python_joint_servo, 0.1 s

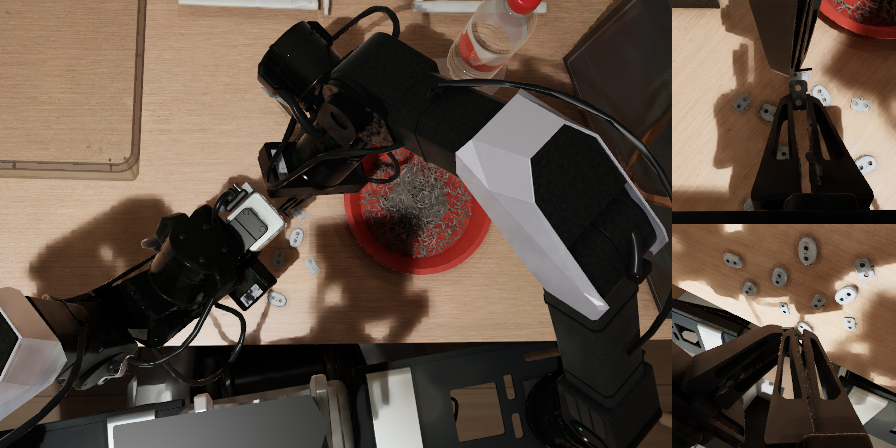R joints 37 123 -88 48 27 32, 256 -40 90, -29 42 -86, 1 -89 -45, 3. L joints -57 115 -35 -42 8 6, 232 -17 82, 41 -60 -69, -82 -57 0, 8. Camera 149 -19 850, 10 -9 -99, -14 -99 8
right.servo_j([0.654, 2.150, -1.537, 0.831, 0.473, 0.566])
right.gripper.move(0.003)
left.servo_j([-0.994, 1.999, -0.616, -0.727, 0.136, 0.107])
left.gripper.move(0.008)

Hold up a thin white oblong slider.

right.servo_j([0.656, 2.154, -1.519, 0.802, 0.495, 0.693])
right.gripper.move(0.000)
left.gripper.move(0.003)
